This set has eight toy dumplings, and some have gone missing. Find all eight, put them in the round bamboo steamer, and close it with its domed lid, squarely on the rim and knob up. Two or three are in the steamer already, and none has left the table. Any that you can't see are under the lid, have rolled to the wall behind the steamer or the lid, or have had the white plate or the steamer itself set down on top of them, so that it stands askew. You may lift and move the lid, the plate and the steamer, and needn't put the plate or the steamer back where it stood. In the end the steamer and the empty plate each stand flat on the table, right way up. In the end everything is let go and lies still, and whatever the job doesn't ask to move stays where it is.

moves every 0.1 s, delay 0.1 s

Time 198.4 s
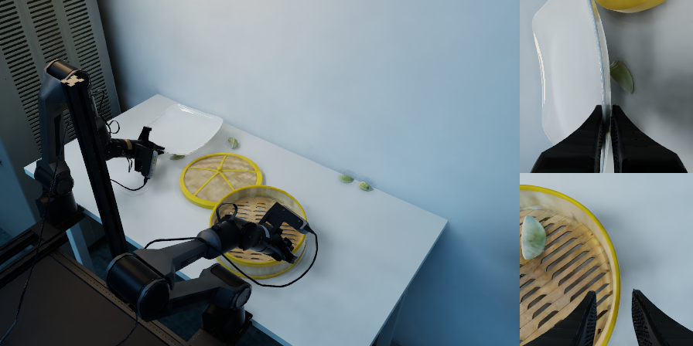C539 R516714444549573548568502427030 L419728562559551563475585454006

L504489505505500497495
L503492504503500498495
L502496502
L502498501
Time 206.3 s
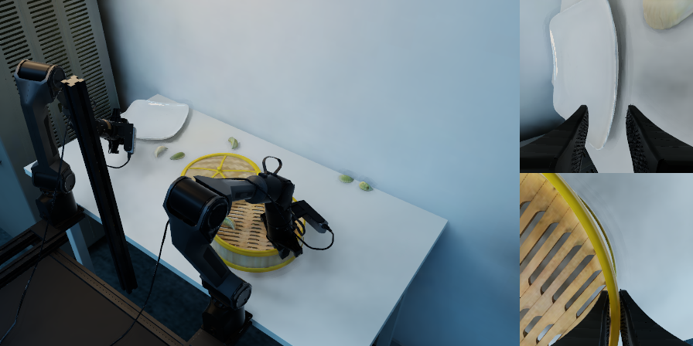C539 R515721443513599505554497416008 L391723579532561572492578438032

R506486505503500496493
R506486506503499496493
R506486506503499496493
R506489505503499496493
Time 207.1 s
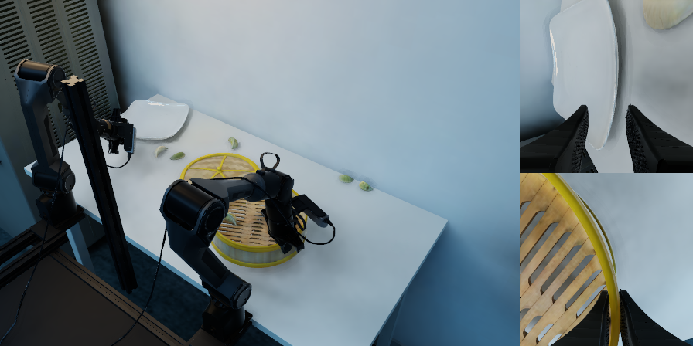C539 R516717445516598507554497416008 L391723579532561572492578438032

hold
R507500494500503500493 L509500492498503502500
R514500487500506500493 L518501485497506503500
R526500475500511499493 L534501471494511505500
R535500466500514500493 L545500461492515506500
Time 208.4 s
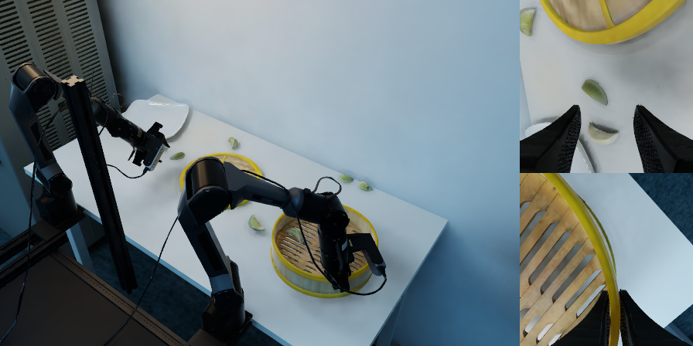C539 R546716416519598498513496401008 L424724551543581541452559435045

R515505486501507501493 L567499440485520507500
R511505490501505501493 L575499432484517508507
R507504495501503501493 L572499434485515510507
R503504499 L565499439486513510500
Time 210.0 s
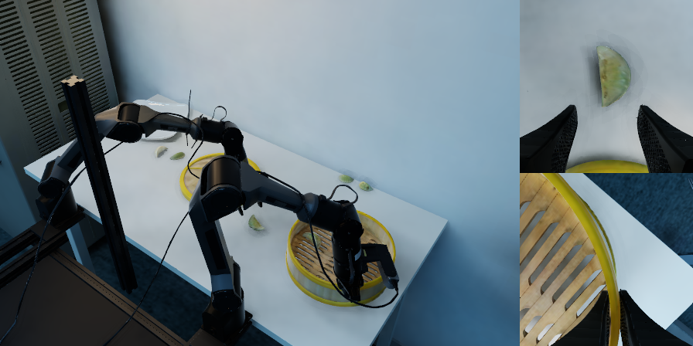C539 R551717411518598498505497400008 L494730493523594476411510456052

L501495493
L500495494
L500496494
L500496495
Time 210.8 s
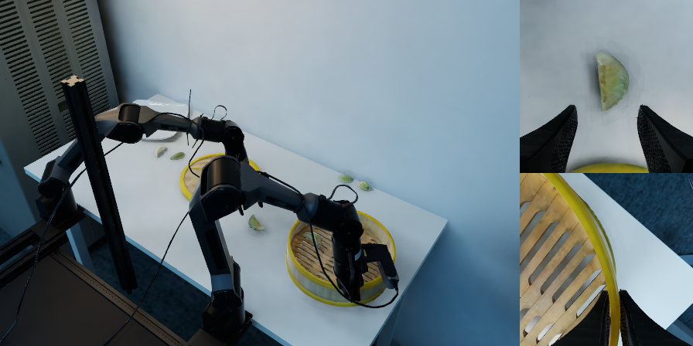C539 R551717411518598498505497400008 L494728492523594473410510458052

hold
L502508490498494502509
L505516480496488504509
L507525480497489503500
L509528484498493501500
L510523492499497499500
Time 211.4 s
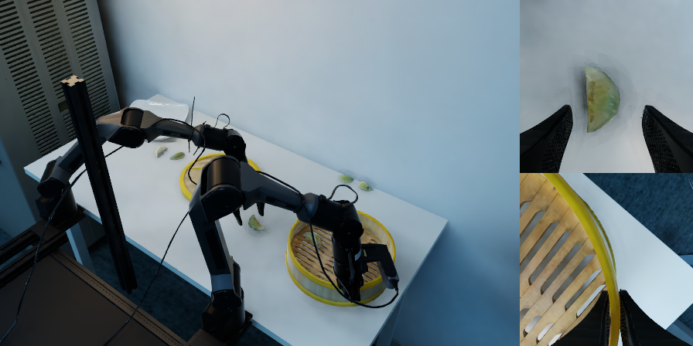C539 R551717411518598498505497400008 L494734486520594472413505451060

L509517496
L508510499
L508505499501498497500
L507502500501498497500
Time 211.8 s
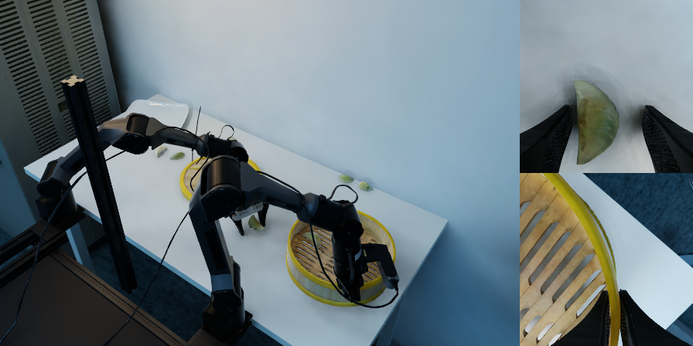C539 R551717411518598498505497400008 L495740484520594472413503450060

L506502501
L504502501500499499460
L504502501500499499460
L504502501501499499460
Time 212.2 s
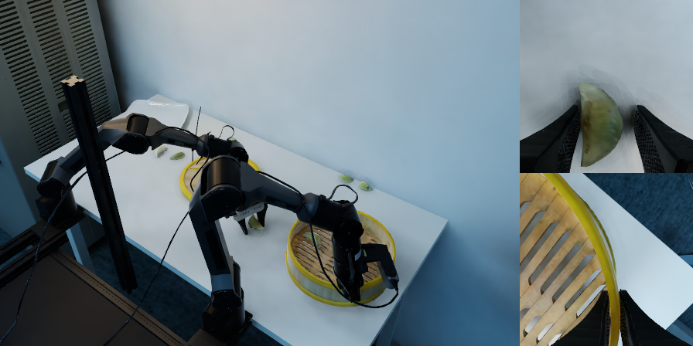C539 R551717411518598498505497400008 L496740484521594472414504450037

L503502501501499499473
L502502501500499499474
L502501501501499499474
L502501501501499499474
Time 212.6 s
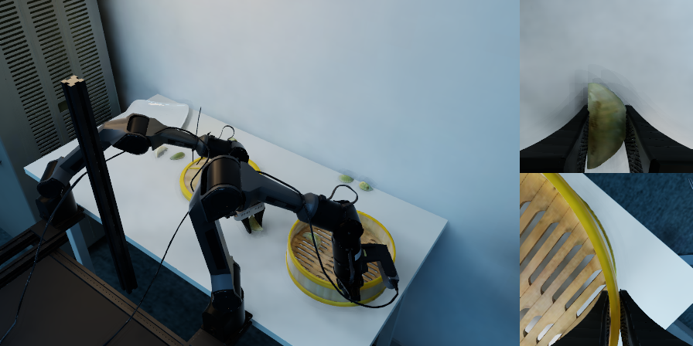C539 R551717411518598498505497400008 L496740484521594472414504449026

L501495502
L499489502500500498490
L496476503500500497490
L495462504501500495490
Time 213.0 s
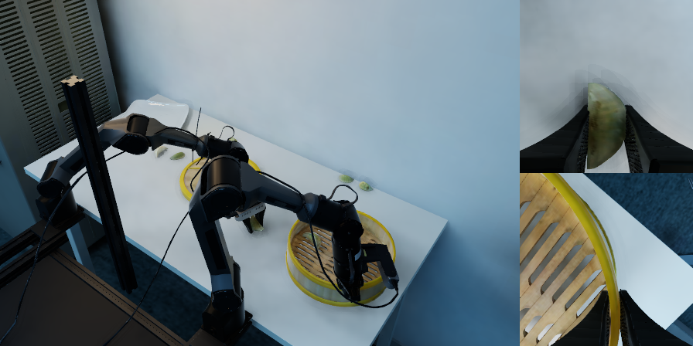C539 R551717411518598498505497400008 L497740484523593473415506448026

L496455504500500494490
L497456503500500494490
L497471504500500496490
L496484504
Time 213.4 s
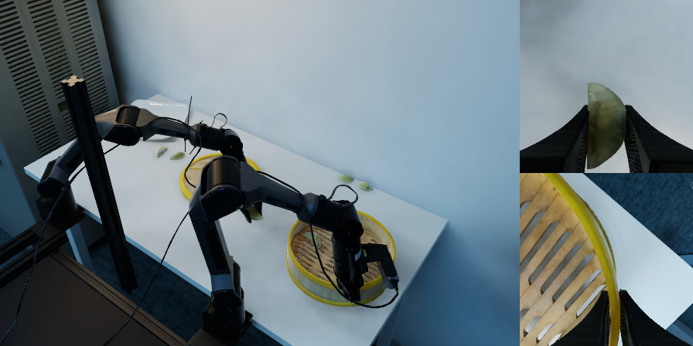C539 R551717411518598498505497400008 L496728484528592473415511448026

L496492503
L497493503
L498492502
L498492503
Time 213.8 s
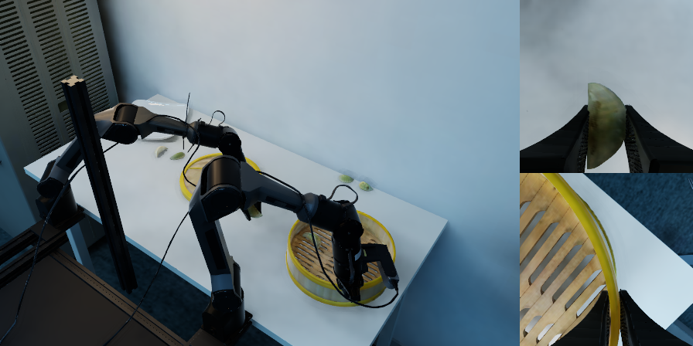C539 R551717411518598498505497400008 L496727484529592473415511448026

L498493502
L498496501
L498499500
L498500499
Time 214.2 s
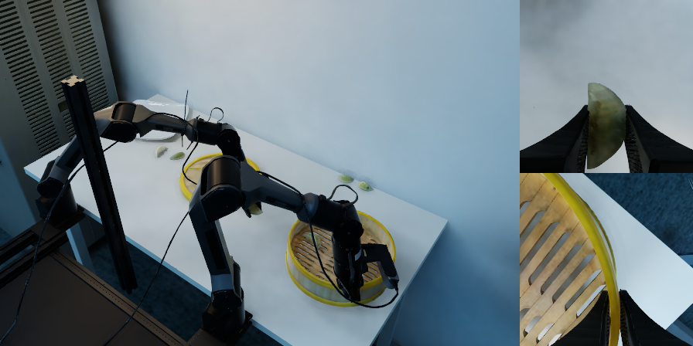C539 R551717411518598498505497400008 L496725485530592473416513448026

L498500499
hold
L495489501500500499490
L491477504500499498490
R493500507500496500493 L479459509500497496490
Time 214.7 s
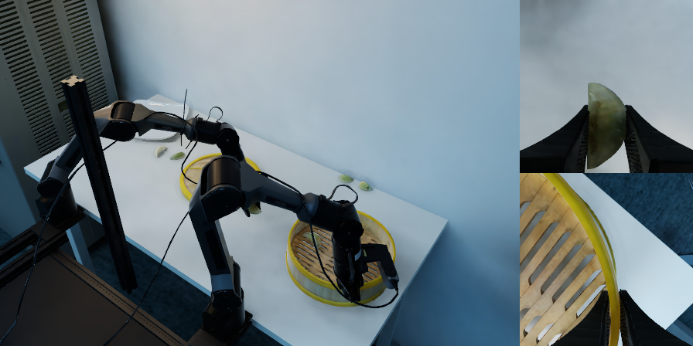C539 R551717411518598498505497400008 L495724486530592473416513448026

R486501513500493500493 L470446514501496495490
R473501524500486500493 L460446519501495495490
R463499534501480499493 L453452522501494496490
R457498541501476499493 L458467520501494498490
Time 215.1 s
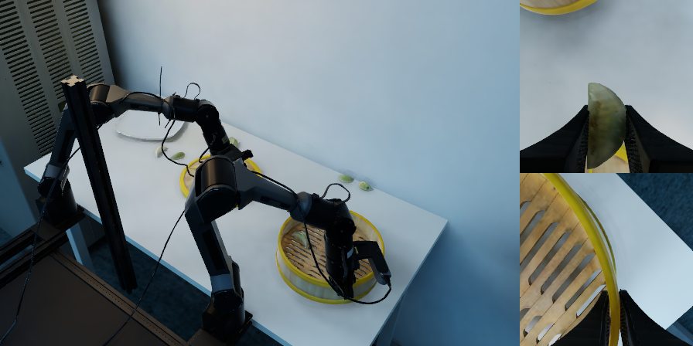C539 R545719416517599499514497401008 L484706490536590475419518444026

R454498543501475499493 L466478515500495499490
R453499543501475499493 L482490508500497500490
R451500543500475499493 L492497504
R451505541500476500493 L498501501
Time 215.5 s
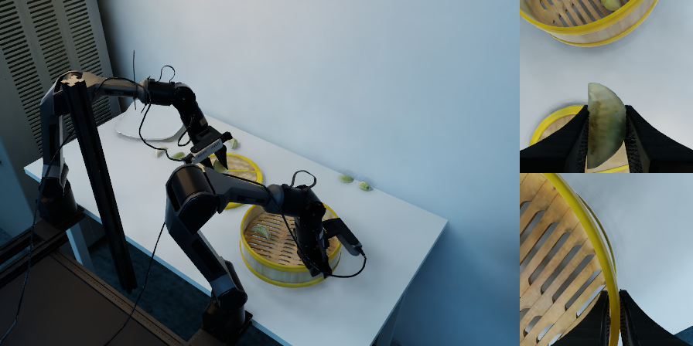C539 R533719428517598504539497408008 L474698495539589477422519441026

R452510539500477500493
R463519529500481500493
R475525523500485498493
R488525514501492498493
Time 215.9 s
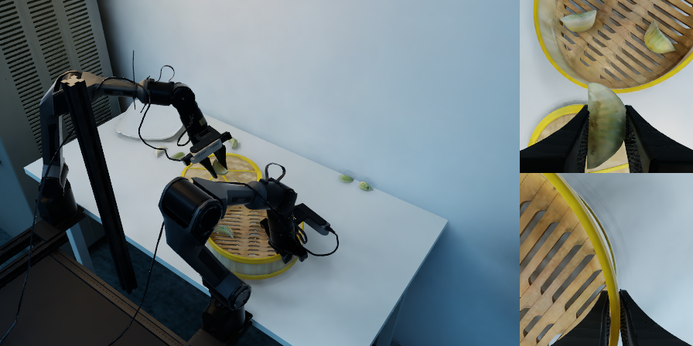C539 R515723442514599509564498423008 L473698495539589478422519441026

R496523508501497498493
R500513504
R501506502
R501502501500499499523
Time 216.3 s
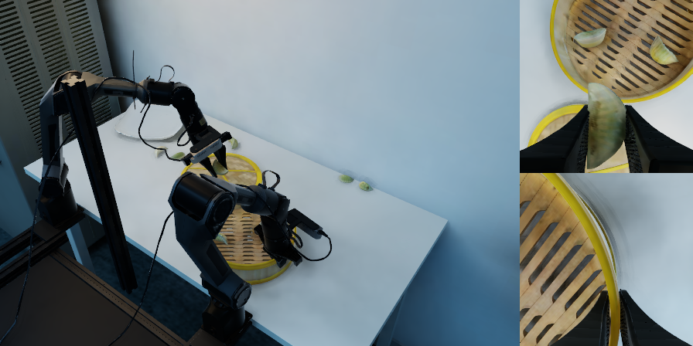C539 R513730444514598510567498426008 L473698495539589478422519441026

R500501500499499499523
R500501499499498500516
R499502498
R499502498
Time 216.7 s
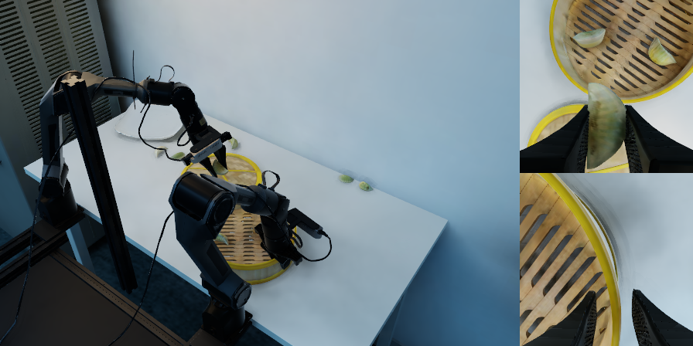C539 R514730445515598512566499425030 L473698495539589478422519440026

R499501498
R499501498
R499493498503499497500
R499485498507500493500
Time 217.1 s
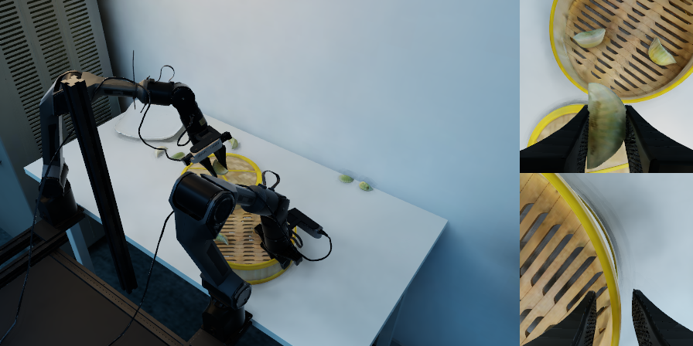C539 R514730445515598512567498426030 L473698495539589478422519440026

R497470497515500487500
R496460496521500483500
R497464496519500484500
R497472496515500488500
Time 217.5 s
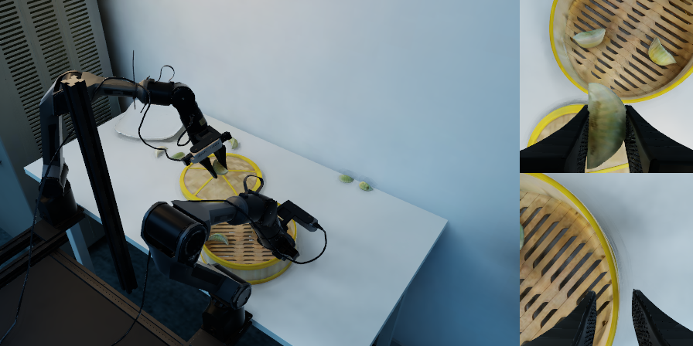C539 R513720445529591529568501427030 L473698495539589478422519440026

R498486496508500493500
R498495496503500497500
R498500497
R499501497
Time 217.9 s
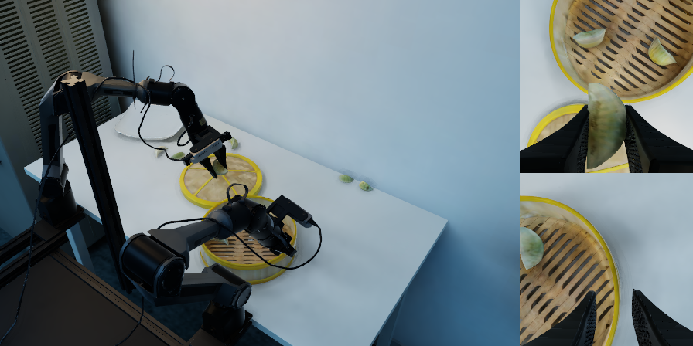C539 R513714445537585539568504427030 L473698495539589478422519440026

R499501497
R499501497
R499501497
R499501498
hold
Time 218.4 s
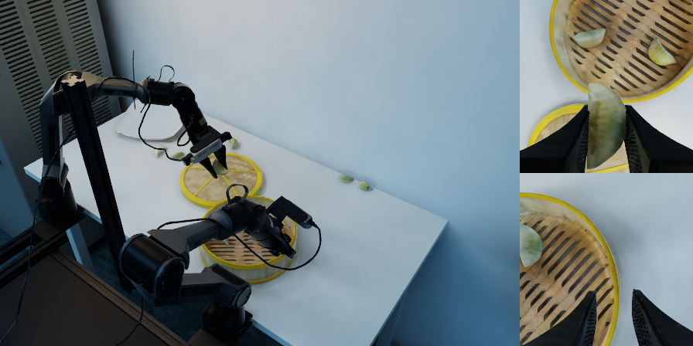C539 R513714445537585538568503427030 L473698495539589478422519440026

hold
hold
hold
R507501508497499504500 L504508496501499502490
R515503515493499508500 L509517491502498504490
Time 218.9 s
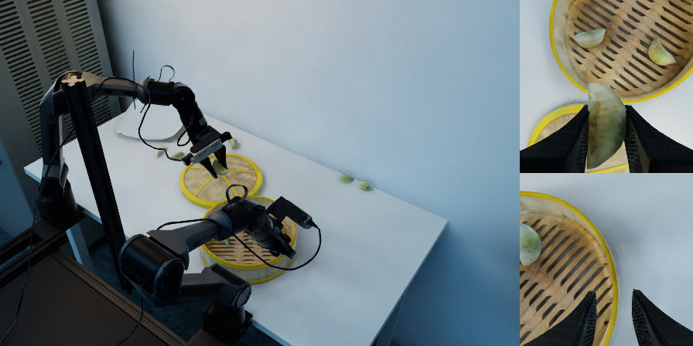C539 R513714444537585538568503427030 L473698495539589478422519440026

R530503531493496512509 L518532483505497507490
R541505543494493515509 L527543476507496508490
R550506552499489513511 L532552474509494507490
R553507556503487511507 L533556475511493505490
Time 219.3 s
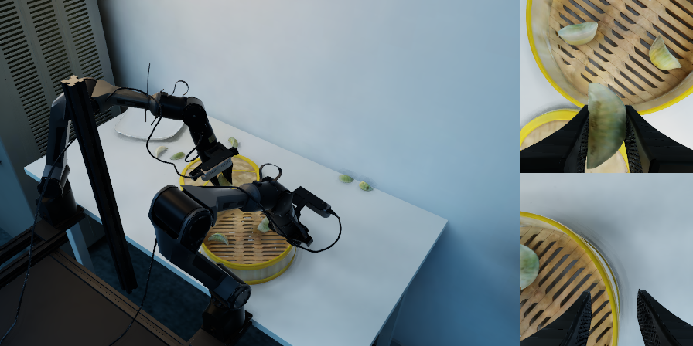C539 R523716454523592531571506430040 L477710490530594484423514438026

R554508556508484507509 L528550482510493503490
R554508557511483504507 L523541487508494502490
R555507557515482499510 L517529493504497501490
R555506557517481497507 L514520496
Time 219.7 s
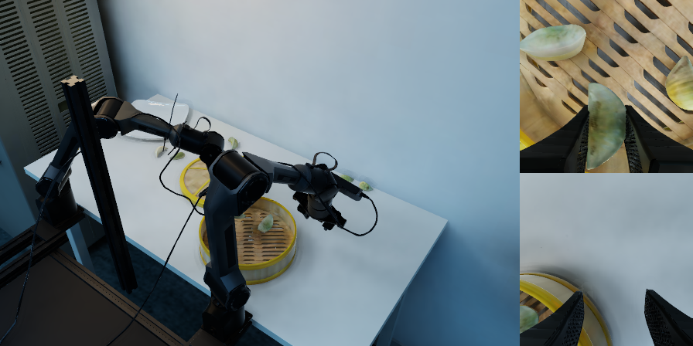C539 R541719473509591541582517445053 L483727483522597496426514435026

R556506557519481493505 L511510498
R556505557520481490500 L509502498
R555506558521482486500 L509498498501501497517
R555506558521482483500 L508497498501501497517
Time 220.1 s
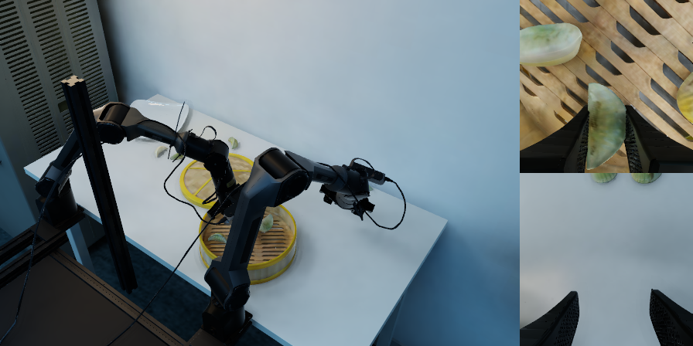C539 R560722492505580560593518468059 L485732483521598497426514434028

R549508556520484482500 L507497498500500497512
R544510554520485481500 L506499498
R532510544515488486500 L504491498500501497500
R521510536511491490500 L502484499500501496500
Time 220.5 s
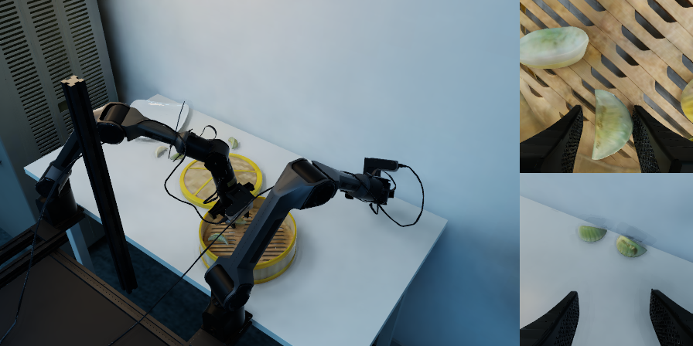C539 R576726509507564577599503488059 L486731484522597497426515434042

R510505522506495495500 L498471500500501494500
R503501512504497498500 L495458500500502492500
R499499507503499500500 L495460500500502492500
R499498505 L495468500500502494500
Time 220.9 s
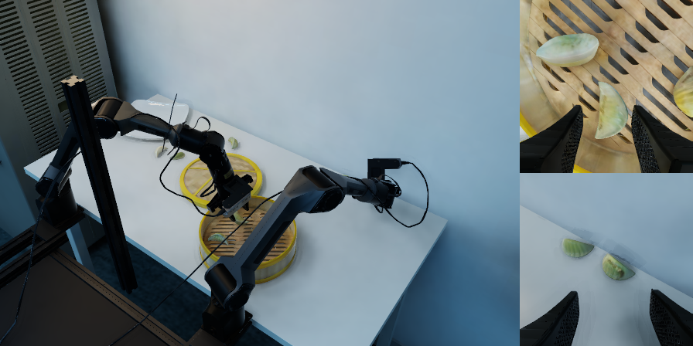C539 R580729515507559580600497493059 L486723484528596497427519434042

R499499504 L496483500500501497500
R499500504 L497493500
R499500503 L497497500
R499500502 L497498500
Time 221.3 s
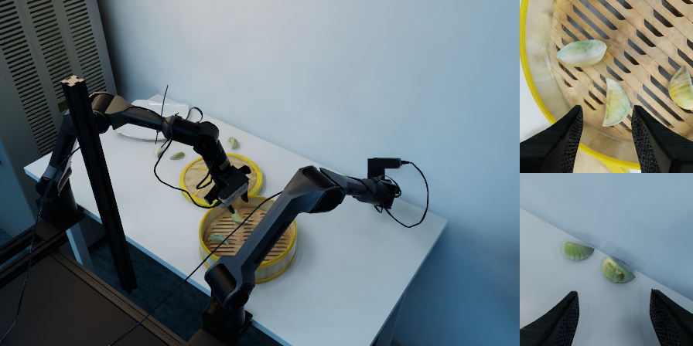C539 R580728516507558581600498493059 L485717483532595496428522435042

L497498499
L496498499
L497498500
L498499500
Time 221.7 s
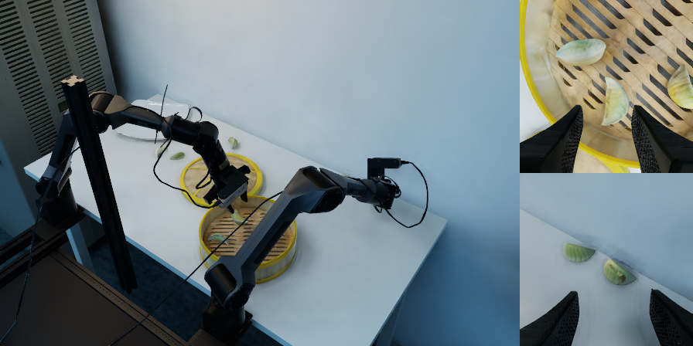C539 R580728516507557582600498493059 L485717484532595496428522435042

hold
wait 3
R499501501496503502500 L498495503499498499500
R498503501492506504500 L496490506499496499500
R498505502485514506500 L487490521498489500500
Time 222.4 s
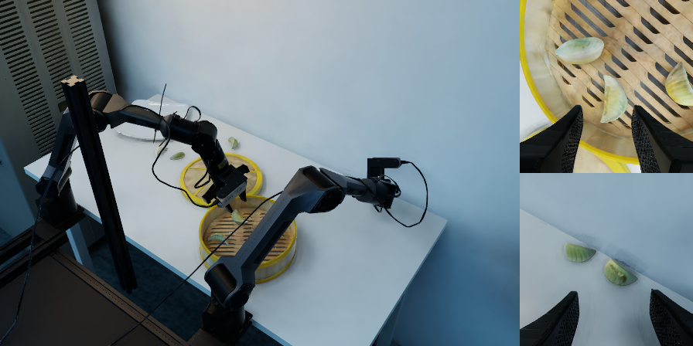C539 R579729516506559581600500493059 L484716484532595496428522435042

R500505502480521505500 L478492536497482503500
R501502503481529502505 L468500554496475506505
R503500504484534498505 L462506563495471508505
R503499504492535496500 L457510565494468509505
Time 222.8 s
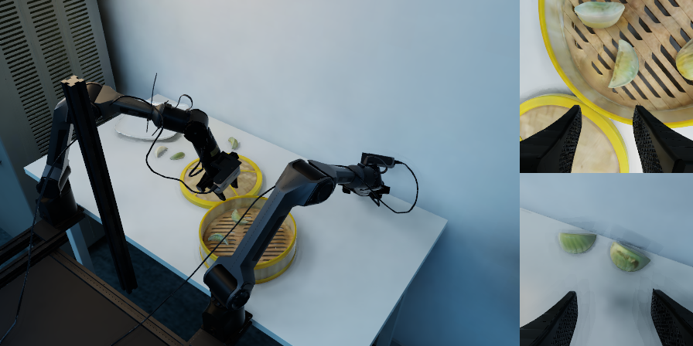C539 R576733518512574566597505477061 L478713492531595499438520424044

R503500504498534495500 L456511565494466509500
R504498503503527495500 L456511563494465508500
R505495503506520495500 L457510562494464507500
R509494507506511495500 L457510562493463506505
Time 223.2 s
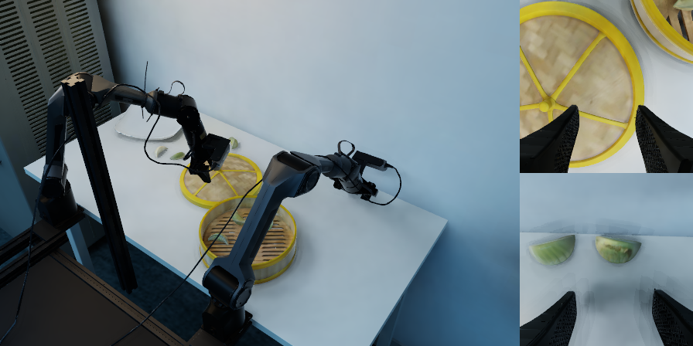C539 R574737519537580547581498441063 L462716518521598505472511405049

R513496511505505496500 L456510562493463505505
R516501516504502496500 L456510562493462504500
R518507518503501497500 L456510561494462504500
R517508517502501498500 L456510561494462503500
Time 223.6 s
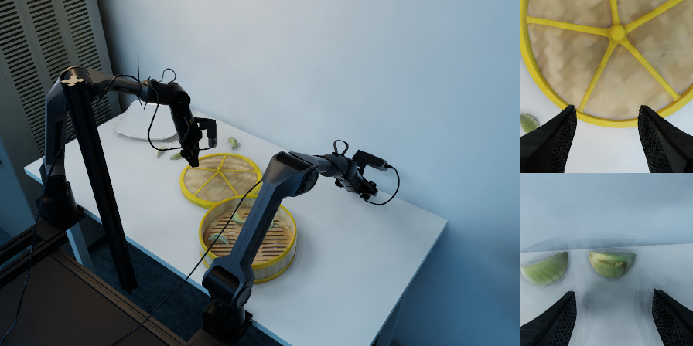C539 R577737522542577547576498435063 L448719539514599508513506401053

R515505514 L456513560494461503500
R512504510 L461518554493465503500
R509505507 L468520548494469503500
R506505503 L480520531494480503500
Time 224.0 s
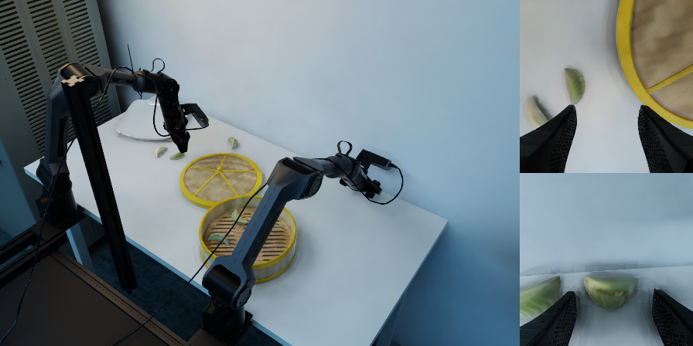C539 R581740526543577548576498435063 L435721557509599508548503412053

R503504501 L489519517495488503500
R502504499 L496513507496494502500
R501504498 L499508502497496501500
R501504498500500499495 L500504501498497500500
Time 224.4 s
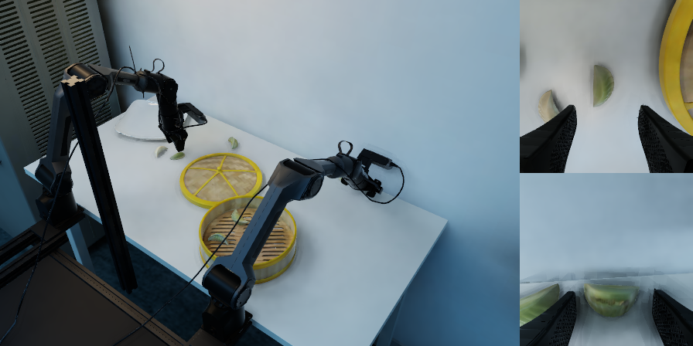C539 R582740528543576549576498435063 L430727565505600506562501421053

R501504498500500499495 L500503500498498500500
R501504498500500499492 L500503500
R501504498499500499492 L500503500
R501504498499500500492 L500503500
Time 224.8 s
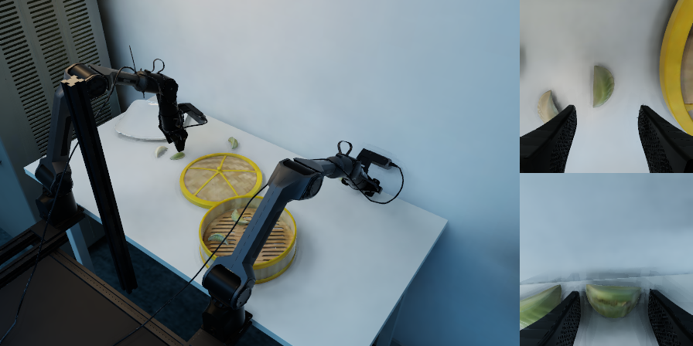C539 R582740528544575549576499435055 L430727565505600505563501422053

R501504498499500500492 L500502500
R501504497499500500492
R501503497499500500492
R501503497499500501492
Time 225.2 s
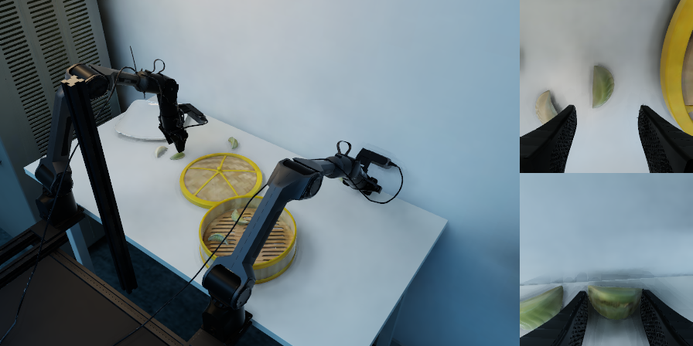C539 R582740529544575549576498435043 L430728565505600504563500423053

R501503497499500501492
R500503497499500501492
R500503497499500501495
R501503497499500501495
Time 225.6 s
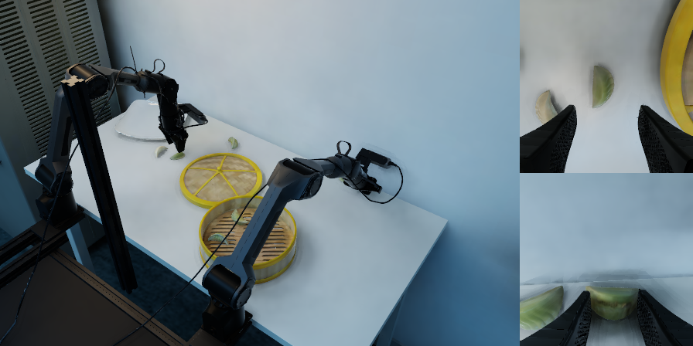C539 R582740529544575550576498435039 L430728565505600504563500423053

R499497496500500501506
R498491495
R496478493501501499500
R494463493502501498500
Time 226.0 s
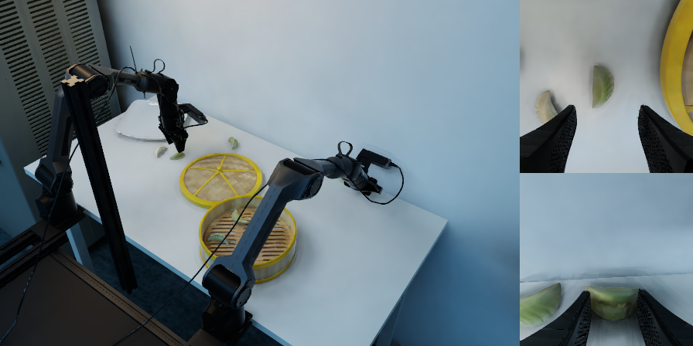C539 R582740527543576549576498435039 L430728565505600504563500423053

R493455496504500497500
R496447501506500495500
R500452507508500495500
R501462509507500495500
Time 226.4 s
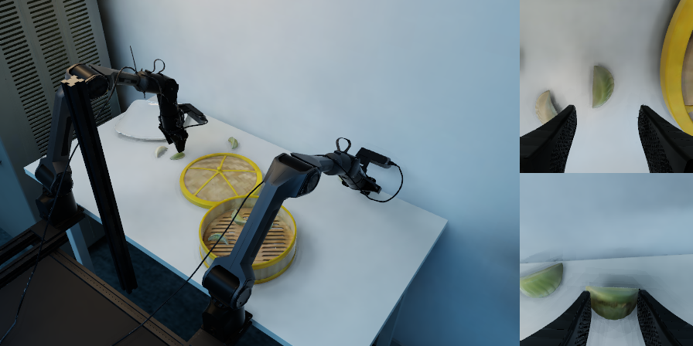C539 R579734523543577547576497435039 L430728565505600504563500423053

R501471509506500496500
R501474509506500496500
R502473510506500496500
R502472511506500496500
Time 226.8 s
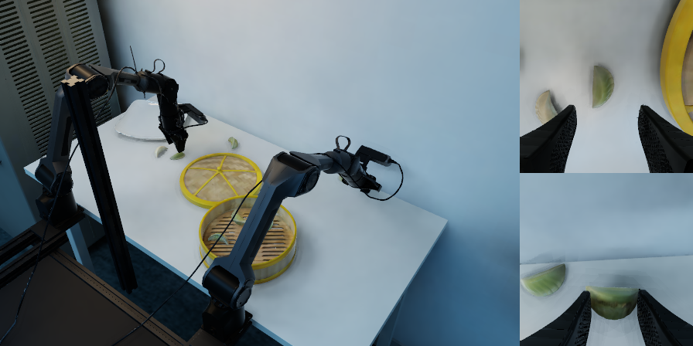C539 R579733522543577547576497435039 L430728565505600504563500423053

R502475511506500496500
R501481509505500497500
R501489507503499498500
R501495504
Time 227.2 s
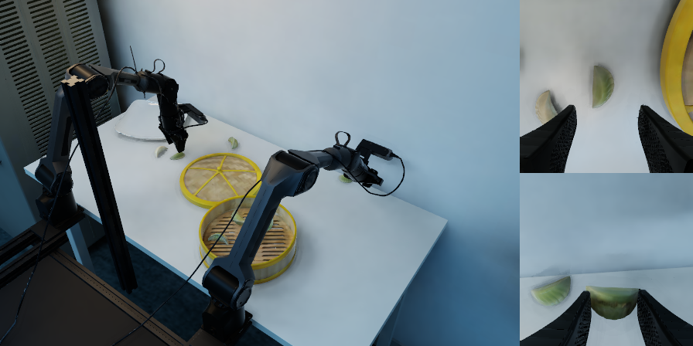C539 R580727523546574550576498434039 L430728565505600504563500423053

R499498503
R499500502
R499501501
hold
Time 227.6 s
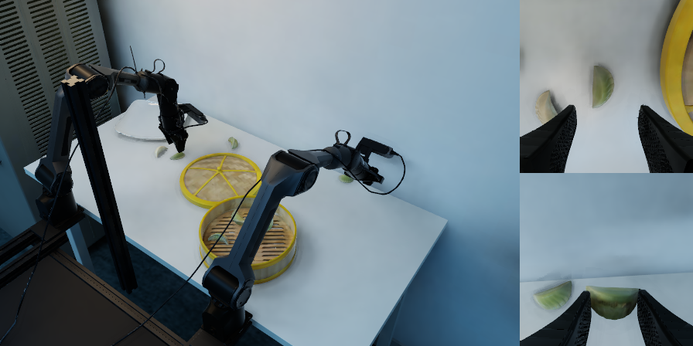C539 R581726524546573551576497435039 L430728565505600504563500423053

hold
hold
hold
hold
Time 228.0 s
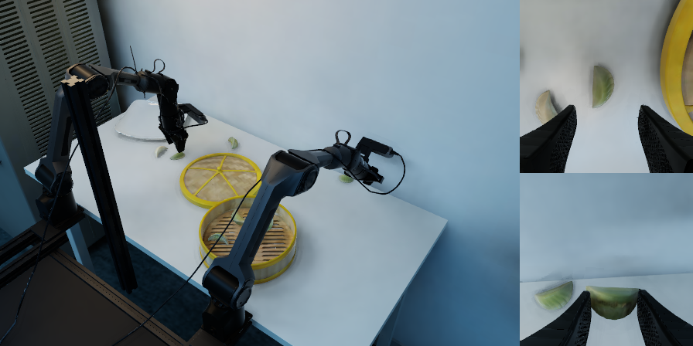C539 R581726524546573551576498435039 L430728565505600504563500423053

R492499492498500501500
R484497483497500502500
R468495470495499504500
R456492461493498505500
R446492456493496505500
